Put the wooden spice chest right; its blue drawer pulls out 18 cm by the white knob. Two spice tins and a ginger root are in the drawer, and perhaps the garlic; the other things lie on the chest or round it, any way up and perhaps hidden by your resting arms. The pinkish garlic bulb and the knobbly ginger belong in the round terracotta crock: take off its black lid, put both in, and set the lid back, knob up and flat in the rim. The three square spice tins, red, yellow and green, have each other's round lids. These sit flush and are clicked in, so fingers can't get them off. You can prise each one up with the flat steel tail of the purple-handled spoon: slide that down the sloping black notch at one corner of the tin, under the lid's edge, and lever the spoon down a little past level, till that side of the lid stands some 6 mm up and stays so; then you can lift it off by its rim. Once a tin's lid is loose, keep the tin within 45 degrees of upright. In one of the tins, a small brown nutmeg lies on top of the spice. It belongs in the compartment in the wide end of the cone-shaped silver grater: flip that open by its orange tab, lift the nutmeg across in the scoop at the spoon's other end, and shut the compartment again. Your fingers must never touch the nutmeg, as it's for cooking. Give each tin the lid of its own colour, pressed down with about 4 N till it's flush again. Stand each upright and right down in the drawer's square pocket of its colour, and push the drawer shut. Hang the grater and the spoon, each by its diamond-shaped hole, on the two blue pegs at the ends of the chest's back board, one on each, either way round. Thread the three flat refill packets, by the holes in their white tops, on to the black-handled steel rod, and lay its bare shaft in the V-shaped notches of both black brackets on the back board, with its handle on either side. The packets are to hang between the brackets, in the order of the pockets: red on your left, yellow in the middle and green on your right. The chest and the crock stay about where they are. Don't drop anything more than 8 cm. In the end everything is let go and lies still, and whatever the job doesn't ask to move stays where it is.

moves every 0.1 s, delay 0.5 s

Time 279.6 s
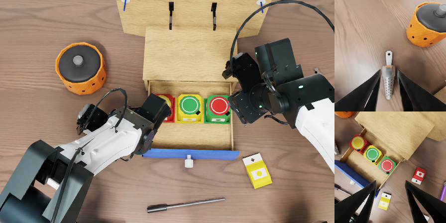C569 R536689330476591534581499559058 L451713318442574532547499588034

L496508502498502500500
L497507500497502500500
L499504499496503500500
L500503499497503500500
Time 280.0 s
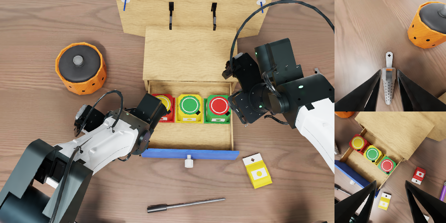C569 R536689330476591534581499559058 L449715318442575532546498589034

L501502500497503500500
L502502499498502500500
L502501500
L502501500
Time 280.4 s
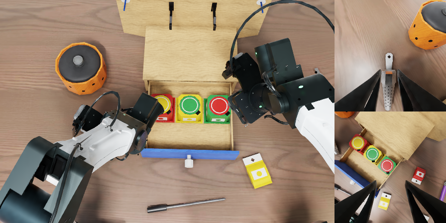C569 R536689330476591534581499559058 L448716319442575532546498589034

L502501500
L502501500
L502501500
hold
